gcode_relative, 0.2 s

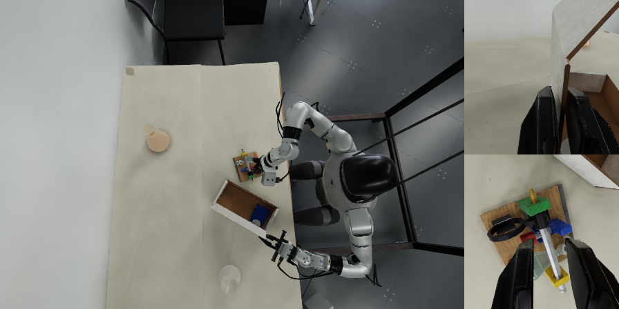R 294 -100 109, 38 12 -92, 92 -11 37, 22. L 311 160 144, 83 -56 -1, -56 -82 6, 8. Camera 417 89 1143, -2 -25 -97, -100 10 0

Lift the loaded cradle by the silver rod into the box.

T1 G91 G1 X-1.0 Y-7.1 Z-6.0 A-2.9 B-1.2 C2.2 S21.5
T2 G91 G1 X0.0 Y0.0 Z0.0 A0.0 B0.0 C0.0 S7.1
